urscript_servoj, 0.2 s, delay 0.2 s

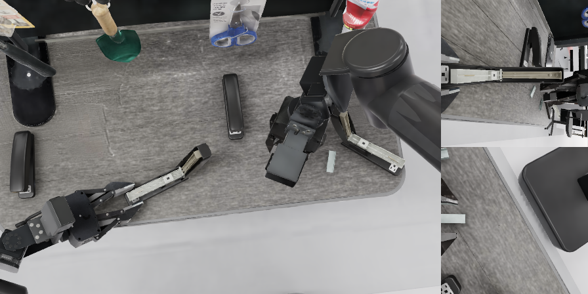R joints -67 -20 110 -42 2 -37 56, 443 -151 46, -22 14 -96, 53 85 0, 35. L joints -11 31 -37 -57 15 -23 -46, 395 135 19, 30 -85 -43, -94 -33 -1, 29. Camera 291 -15 942, 19 -2 -98, -13 -99 0
servoj([-1.1710, -0.3545, 1.9140, -0.7290, 0.0400, -0.6479, 0.9727]) # right
rq_move(172) # right
servoj([-0.1860, 0.5341, -0.6460, -0.9973, 0.2624, -0.4000, -0.8030]) # left
rq_move(186) # left

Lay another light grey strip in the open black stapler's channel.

servoj([-1.1385, -0.3057, 1.9201, -0.6315, 0.0518, -0.6883, 0.9436]) # right
rq_move(193) # right
rq_move(255) # left
